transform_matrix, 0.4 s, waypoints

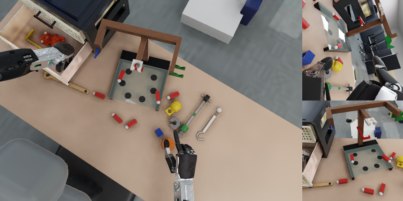R 340 -271 145, 76 62 -20, 40 -20 89, 69, tips 22 -3 163, 10 81 151, -2 34 79, -16 33 80, -26 24 71. L 461 223 35, -5 18 -98, 98 -17 -8, 25, tips -23 25 160, -10 59 148, 2 34 81, 17 32 80, 27 23 72. Camera 226 -231 1097, 21 8 -97, 39 -92 1
right matrix: -0.512 0.402 0.759 0.340 0.760 -0.200 0.618 -0.271 0.401 0.893 -0.203 0.145; gripper: 0.069; thumb: 0.022 -0.003 0.163; index: 0.010 0.081 0.151; middle: -0.002 0.034 0.079; ring: -0.016 0.033 0.080; little: -0.026 0.024 0.071
left matrix: 0.186 0.981 -0.051 0.461 0.968 -0.174 0.183 0.223 0.170 -0.084 -0.982 0.035; gripper: 0.025; thumb: -0.023 0.025 0.160; index: -0.010 0.059 0.148; middle: 0.002 0.034 0.081; ring: 0.017 0.032 0.080; little: 0.027 0.023 0.072

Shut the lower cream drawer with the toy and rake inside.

right matrix: -0.513 0.401 0.759 0.340 0.760 -0.198 0.619 -0.271 0.398 0.895 -0.203 0.145; gripper: 0.073; index: 0.010 0.080 0.151
left matrix: 0.102 0.964 0.247 0.446 0.985 -0.132 0.107 0.227 0.136 0.232 -0.963 0.142; gripper: 0.031; thumb: -0.023 0.026 0.160; index: -0.010 0.058 0.148
